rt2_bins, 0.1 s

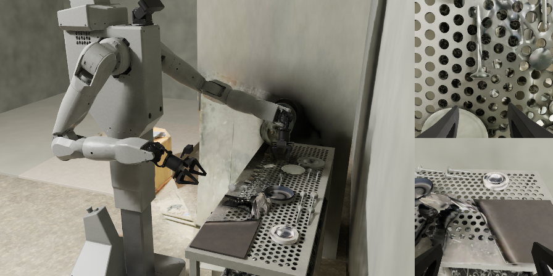R 438 -253 172, 92 -2 -39, -2 -100 0, 89. L 708 209 95, 1 -26 -97, -100 -1 -1, 48. Base. Head 0 52. Camera 891 -1571 849, -29 90 -34, 95 30 0

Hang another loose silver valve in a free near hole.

0 128 128 128 128 128 128 2 128 127 125 128 128 129 119 128 128 128 128 128
